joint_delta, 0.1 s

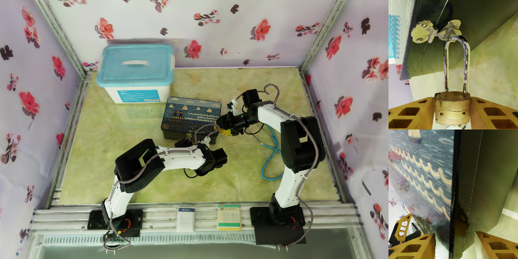R joints 12 107 67 -34 -49 21, 343 -101 80, 2 78 -63, -1 -63 -78, 34. L joints -64 117 75 -55 -57 -18, 274 60 61, 71 43 -55, -40 -40 -83, 29. Camera -152 11 960, 49 -1 -87, -2 -100 0

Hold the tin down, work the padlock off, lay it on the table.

R516509480483517493499 L478448446654473623471
